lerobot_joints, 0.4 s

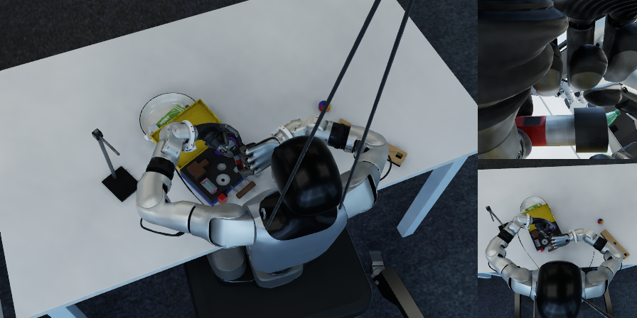R joints -46 -45 59 -8 -95 -28 -46, 234 46 130, 19 51 -84, -69 68 25, 15, tips -41 78 127, -39 107 127, -32 75 77, -47 78 73, -57 80 60. L joints -48 58 -54 7 -40 2 -55, 257 58 167, -75 -61 -25, 66 -67 -33, 38, tips 11 72 133, 10 124 131, 14 82 77, 29 84 75, 42 84 66. Camera -418 243 1305, 49 -14 -86, -28 -96 0
{"right_j1.pos": -45.8, "right_j2.pos": -45.2, "right_j3.pos": 59.1, "right_j4.pos": -8.3, "right_j5.pos": -95.0, "right_j6.pos": -27.7, "right_j7.pos": -45.8, "right_grip.pos": 18, "right_thumb_x.pos": -40.9, "right_thumb_y.pos": 78.5, "right_thumb_z.pos": 126.8, "right_index_x.pos": -38.5, "right_index_y.pos": 107.0, "right_index_z.pos": 126.8, "right_middle_x.pos": -32.5, "right_middle_y.pos": 75.1, "right_middle_z.pos": 77.3, "right_ring_x.pos": -47.2, "right_ring_y.pos": 77.9, "right_ring_z.pos": 73.1, "right_little_x.pos": -56.9, "right_little_y.pos": 80.5, "right_little_z.pos": 59.7, "left_j1.pos": -48.2, "left_j2.pos": 57.7, "left_j3.pos": -53.6, "left_j4.pos": 7.1, "left_j5.pos": -39.8, "left_j6.pos": 2.2, "left_j7.pos": -55.1, "left_grip.pos": 45, "left_thumb_x.pos": 11.5, "left_thumb_y.pos": 72.0, "left_thumb_z.pos": 133.2, "left_index_x.pos": 9.9, "left_index_y.pos": 123.6, "left_index_z.pos": 131.3, "left_middle_x.pos": 13.9, "left_middle_y.pos": 81.8, "left_middle_z.pos": 76.6, "left_ring_x.pos": 29.1, "left_ring_y.pos": 83.9, "left_ring_z.pos": 74.7, "left_little_x.pos": 42.4, "left_little_y.pos": 84.4, "left_little_z.pos": 66.1}

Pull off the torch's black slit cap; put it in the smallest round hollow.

{"right_j1.pos": -45.8, "right_j2.pos": -45.1, "right_j3.pos": 59.1, "right_j4.pos": -8.3, "right_j5.pos": -95.0, "right_j6.pos": -27.7, "right_j7.pos": -46.0, "right_grip.pos": 0, "right_thumb_x.pos": -40.9, "right_thumb_y.pos": 78.4, "right_thumb_z.pos": 126.9, "right_index_x.pos": -38.5, "right_index_y.pos": 106.9, "right_index_z.pos": 126.7, "right_middle_x.pos": -32.5, "right_middle_y.pos": 75.1, "right_middle_z.pos": 77.3, "right_ring_x.pos": -47.2, "right_ring_y.pos": 77.9, "right_ring_z.pos": 73.0, "right_little_x.pos": -56.9, "right_little_y.pos": 80.5, "right_little_z.pos": 59.7, "left_j1.pos": -48.1, "left_j2.pos": 57.8, "left_j3.pos": -53.7, "left_j4.pos": 6.8, "left_j5.pos": -39.9, "left_j6.pos": 2.2, "left_j7.pos": -54.7, "left_grip.pos": 0, "left_thumb_x.pos": 13.5, "left_thumb_y.pos": 78.9, "left_thumb_z.pos": 130.5, "left_index_x.pos": 11.5, "left_index_y.pos": 114.2, "left_index_z.pos": 129.5, "left_middle_x.pos": 14.0, "left_middle_y.pos": 81.8, "left_middle_z.pos": 76.6, "left_ring_x.pos": 29.1, "left_ring_y.pos": 83.9, "left_ring_z.pos": 74.7, "left_little_x.pos": 42.4, "left_little_y.pos": 84.4, "left_little_z.pos": 66.2}
